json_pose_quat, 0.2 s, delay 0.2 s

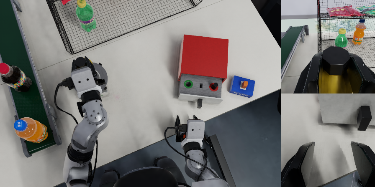R 221 -185 38, 88 -18 -44, -22 -97 -6, 49. L 416 86 220, 99 7 -11, 7 -100 -2, 28. Camera 78 4 941, 28 -7 -96, -25 -97 0
{"right": {"position": [0.221, -0.185, 0.038], "rotation": [0.034, 0.840, -0.112, 0.530], "gripper": 0.049}, "left": {"position": [0.416, 0.086, 0.220], "rotation": [0.031, -0.746, -0.021, -0.665], "gripper": 0.028}}

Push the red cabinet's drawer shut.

{"right": {"position": [0.232, -0.231, 0.052], "rotation": [0.096, 0.851, -0.168, 0.488], "gripper": 0.050}, "left": {"position": [0.415, 0.087, 0.248], "rotation": [0.032, -0.744, -0.023, -0.667], "gripper": 0.000}}
